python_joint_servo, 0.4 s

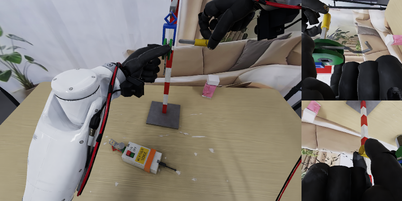R joints -25 -46 55 -110 -34 23 73, 509 -158 462, 6 49 -87, -99 14 1, 14, tips 14 -137 198, 21 -149 187, -4 -128 129, 4 -129 100, 23 -132 101. L joints 70 -88 -72 -110 -6 44 -13, 503 -55 433, 7 -90 43, 85 -17 -50, 48, tips -27 127 200, -12 184 193, -21 139 96, -6 135 87, 10 128 81. Camera 161 -12 621, 68 1 -74, 0 -100 -1
right.servo_j([-0.443, -0.797, 0.960, -1.927, -0.598, 0.393, 1.280])
right.gripper.move(0.014)
right.move_thumb(0.014, -0.137, 0.198)
right.move_index(0.021, -0.149, 0.187)
right.move_middle(-0.004, -0.128, 0.129)
right.move_ring(0.004, -0.129, 0.100)
right.move_little(0.023, -0.132, 0.101)
left.servo_j([1.223, -1.539, -1.255, -1.926, -0.105, 0.765, -0.222])
left.gripper.move(0.048)
left.move_thumb(-0.027, 0.127, 0.200)
left.move_index(-0.012, 0.184, 0.193)
left.move_middle(-0.021, 0.139, 0.096)
left.move_ring(-0.006, 0.135, 0.087)
left.move_little(0.010, 0.128, 0.081)

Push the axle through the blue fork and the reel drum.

right.gripper.move(0.000)
right.move_index(0.021, -0.150, 0.188)
left.servo_j([1.186, -1.549, -1.255, -1.901, -0.104, 0.776, -0.224])
left.gripper.move(0.000)
left.move_thumb(-0.028, 0.127, 0.200)
left.move_index(-0.012, 0.185, 0.193)
